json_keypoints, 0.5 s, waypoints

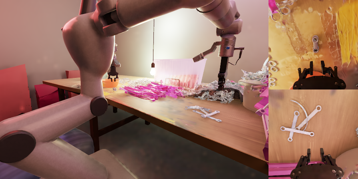R 414 -497 132, 0 0 -100, 99 11 0, 26. L 339 304 89, 0 0 -100, -96 26 0, 22. Camera -311 -681 244, 66 72 -20, 74 -67 0
{"right": {"points": [414.6, -497.8, 251.8, 391.2, -499.9, 131.8, 437.4, -494.8, 131.7]}, "left": {"points": [338.8, 304.5, 208.8, 318.7, 309.6, 88.8, 359.3, 298.5, 88.8]}}

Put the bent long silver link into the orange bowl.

{"right": {"points": [387.0, -454.5, 186.4, 364.5, -458.4, 66.4, 409.5, -449.6, 66.4]}, "left": {"points": [338.8, 304.7, 208.8, 319.1, 309.7, 88.7, 358.9, 298.8, 88.8]}}
